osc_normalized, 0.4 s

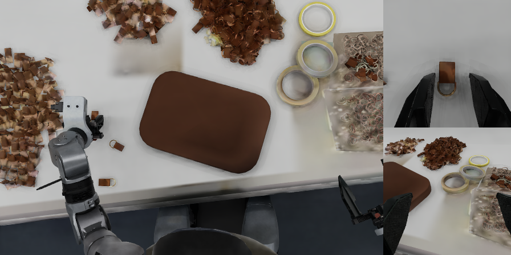R 167 -278 186, 90 37 -24, 36 -93 -8, 82. L 299 302 22, 55 -3 -83, -1 -100 3, 33. Camera 151 -13 872, 14 8 -99, 2 -100 -8

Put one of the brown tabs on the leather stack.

[0.000, 0.000, 0.000, 0.000, 0.000, 0.000, -1.00, 0.002, 0.004, -0.005, 0.000, 0.000, 0.000, 0.19]
